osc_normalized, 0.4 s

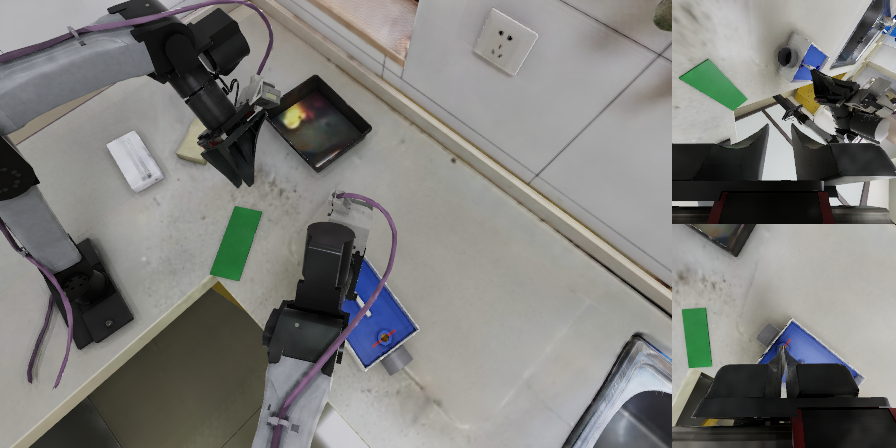R 399 21 119, 58 41 -71, 58 -81 0, 2. L 350 222 197, 12 -66 -74, 37 -66 66, 35. Camera 284 -114 725, 24 30 -92, 79 -61 0

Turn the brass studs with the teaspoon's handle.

[-0.002, 0.003, 0.001, 0.005, -0.001, 0.466, 1.00, -0.025, 0.004, -0.044, 0.035, -0.289, -0.344, 0.20]
